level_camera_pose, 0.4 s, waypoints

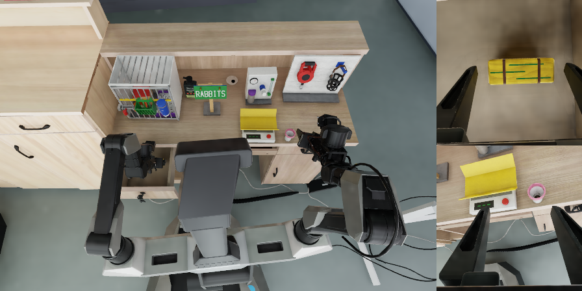R 295 728 424, -8 54 84, 97 25 -7, 55. L -318 1077 479, 5 82 56, 100 -1 -8, 81. Camera 997, -1 89 46, 100 2 0
R574682356492554584597525493055 L420769370505582556600499492081

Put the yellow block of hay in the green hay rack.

L420770370505582556600499493025
